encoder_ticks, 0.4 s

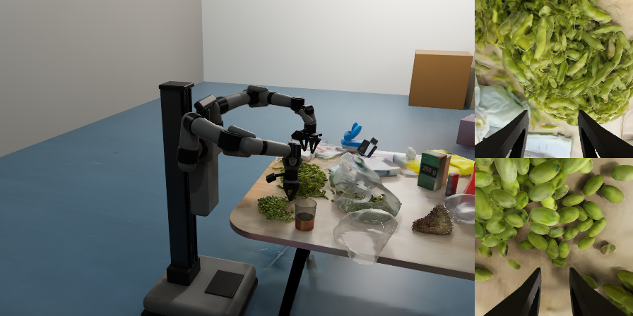R joints -85 31 -79 -85 -25 -55 -62, 454 -43 26, 1 -1 -100, -23 97 -1, 24. L joints -88 60 -65 -99 5 -1 -90, 489 195 172, 0 -1 -100, -85 52 0, 44. Torso joints 400. Base. Camera 748 -1728 830, -29 89 -34, 95 31 0
1086,2397,1146,1080,1765,1426,1344,24,1049,2726,1305,921,2108,2040,1023,44,400,0,0,2048

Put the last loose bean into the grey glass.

1102,2394,1146,1079,1744,1435,1354,25,1049,2726,1305,921,2108,2040,1023,45,400,0,0,2048
